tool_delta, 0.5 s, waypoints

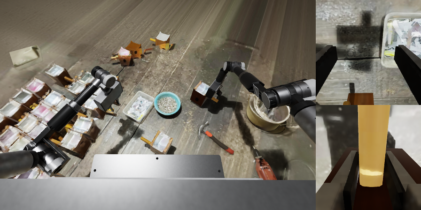R 363 879 559, 1 100 -1, -63 0 -78, 18. L -248 770 420, 0 100 -1, 51 0 86, 48. Base. Camera 992, 0 87 49, 100 0 0

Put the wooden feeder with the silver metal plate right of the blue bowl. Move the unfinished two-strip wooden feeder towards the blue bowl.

R499497508500499502482 L500500499500500500499 B500500500
